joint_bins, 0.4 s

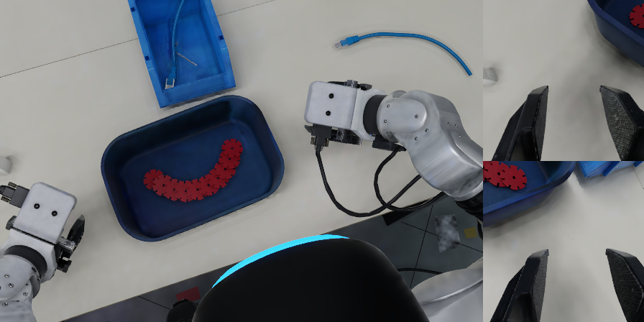R joints -16 -58 6 -37 9 53 46, 291 -155 85, 54 42 -73, 82 -45 36, 46. L joints -3 59 11 -43 -23 68 -34, 263 211 75, 61 -26 -75, -63 -73 -26, 42. Camera 75 26 693, 28 -10 -96, -32 -95 0

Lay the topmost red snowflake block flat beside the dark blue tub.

58 115 183 151 123 115 173 139 76 168 81 135 120 134 96 122
